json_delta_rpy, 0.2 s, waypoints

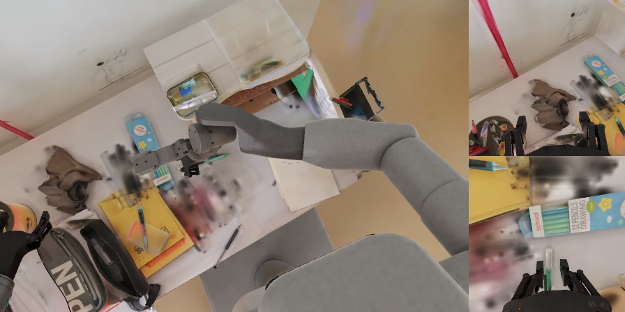R 384 130 44, 7 34 -94, 100 -1 7, 23. L 360 444 221, 76 -28 -59, -36 -93 -1, 72. Camera 173 77 1058, 18 -7 -98, -37 -93 0

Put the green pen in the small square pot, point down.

{"right": {"position": {"x": 0.7, "y": 1.7, "z": -4.6}, "rotation": {"roll": 0.3, "pitch": 3.2, "yaw": -3.9}, "grip": 0.33}}
